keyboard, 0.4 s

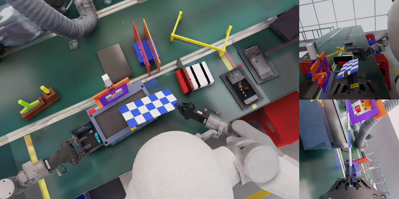R 117 929 254, -86 15 48, 7 -91 40, 5. L -218 772 81, 85 -2 53, 53 9 -85, 20. Camera 1037, 0 96 29, 100 0 0

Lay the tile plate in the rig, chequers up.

R> a19 r13 w10 i20 q3 l6 x5
